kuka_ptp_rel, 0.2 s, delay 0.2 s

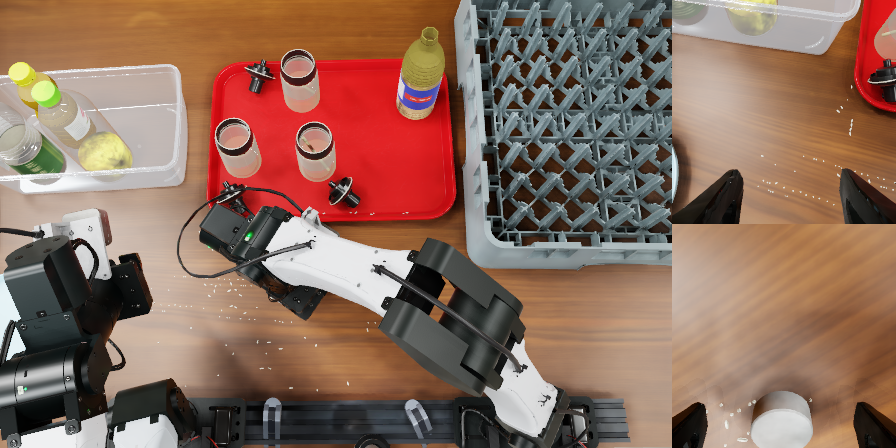R joints 59 122 87 -56 1 94, 198 88 22, 0 -2 -100, -57 -82 2, 72. L joints 15 36 43 -57 0 0, 192 295 193, 62 14 -77, 23 -97 1, 50. Camera 18 5 889, 31 1 -95, -1 -100 -2

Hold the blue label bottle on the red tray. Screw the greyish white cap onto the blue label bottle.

R: PTP_REL {A1 -1.09, A2 -6.03, A3 -5.23, A4 0.09, A5 10.42, A6 -4.28}
R: GRIP(94.0)
L: PTP_REL {A1 -0.94, A2 0.93, A3 0.28, A4 0.02, A5 -0.36, A6 -4.52}
L: GRIP(50.1)
